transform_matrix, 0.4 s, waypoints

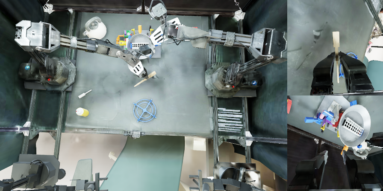R 165 -73 233, 48 39 -79, -63 78 0, 32. L -18 -35 101, -26 -62 -74, -69 -43 59, 6. Camera -291 -28 1016, 18 0 -98, 4 -100 0
right matrix: -0.616 -0.628 0.476 0.165 -0.493 0.779 0.388 -0.073 -0.614 0.004 -0.789 0.233; gripper: 0.032
left matrix: 0.681 -0.686 -0.256 -0.018 -0.661 -0.426 -0.617 -0.035 0.314 0.590 -0.744 0.101; gripper: 0.006

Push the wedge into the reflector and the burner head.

right matrix: -0.868 -0.368 0.333 0.137 -0.174 0.854 0.490 -0.053 -0.465 0.368 -0.805 0.271
left matrix: 0.907 -0.359 -0.222 0.026 -0.384 -0.481 -0.788 -0.016 0.176 0.800 -0.574 0.174; gripper: 0.000
